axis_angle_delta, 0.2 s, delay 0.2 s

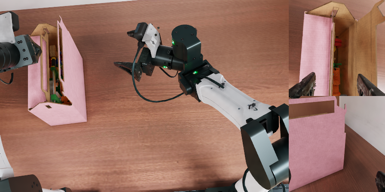R 410 57 248, 38 90 -19, 92 -39 -2, 96. L 393 299 297, 54 -16 -83, 8 -97 24, 43. Camera 38 20 909, 33 -1 -94, -7 -100 -1

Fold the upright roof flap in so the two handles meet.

right position: 0.0 0.0 0.0; rotation: 0.38 -0.54 0.75 0.1; gripper: 9.7
left position: 0.7 -3.6 3.0; rotation: 1.00 0.04 0.00 8.0; gripper: 4.4
